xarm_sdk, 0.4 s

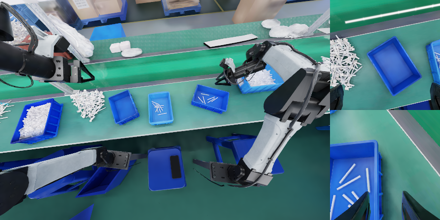R 479 -260 98, 9 66 -74, 95 -29 -14, 38. L 280 350 308, 48 -1 -88, 2 -100 2, 97. Camera 57 -7 562, 41 9 -91, 10 -99 -5
right.set_servo_cartesian([479.2, -259.7, 98.0, -169.5, -40.9, 66.4])
right.set_gripper_position(330)
left.set_servo_cartesian([279.6, 350.3, 308.4, 178.7, -28.5, 1.6])
left.set_gripper_position(844)

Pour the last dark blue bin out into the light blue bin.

right.set_servo_cartesian([470.5, -252.7, 96.8, -165.7, -41.8, 64.3])
right.set_gripper_position(325)
left.set_servo_cartesian([273.3, 347.4, 309.9, 178.6, -27.4, -0.5])
left.set_gripper_position(850)
